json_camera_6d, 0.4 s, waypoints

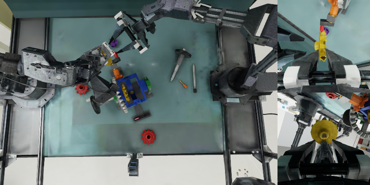R -82 -169 603, -79 51 35, 59 78 21, 39. L -136 -124 592, 16 -38 91, -78 52 35, 13. Camera 797, 2 -16 -99
{"right": {"position": [-0.082, -0.169, 0.603], "rotation": [0.169, -0.372, 0.913, 0.593, 0.778, 0.207], "gripper": 0.039}, "left": {"position": [-0.136, -0.124, 0.592], "rotation": [0.608, 0.765, 0.212, -0.777, 0.519, 0.355], "gripper": 0.013}}

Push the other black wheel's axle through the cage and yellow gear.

{"right": {"position": [-0.041, -0.167, 0.627], "rotation": [0.268, -0.476, 0.838, 0.673, 0.714, 0.190], "gripper": 0.040}, "left": {"position": [-0.095, -0.092, 0.594], "rotation": [0.524, 0.845, 0.110, -0.841, 0.493, 0.223], "gripper": 0.000}}
